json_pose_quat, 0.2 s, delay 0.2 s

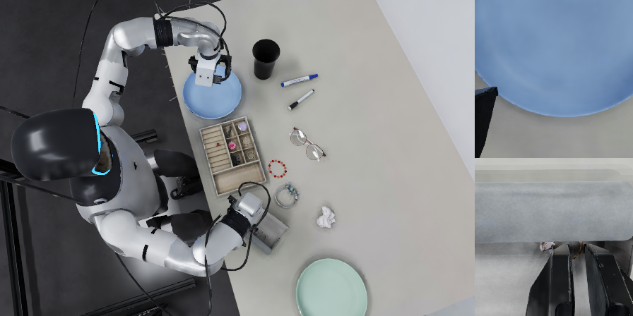R 264 -151 15, -11 3 -99, -62 78 9, 8. L 290 268 113, -1 1 -100, -91 41 1, 83. Camera 241 -213 913, 7 25 -97, 97 -26 0
{"right": {"position": [0.264, -0.151, 0.015], "rotation": [0.048, 0.329, -0.942, -0.031], "gripper": 0.008}, "left": {"position": [0.290, 0.268, 0.113], "rotation": [0.003, 0.544, -0.839, -0.005], "gripper": 0.083}}

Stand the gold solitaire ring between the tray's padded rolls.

{"right": {"position": [0.262, -0.149, 0.013], "rotation": [0.055, 0.329, -0.942, -0.037], "gripper": 0.000}}
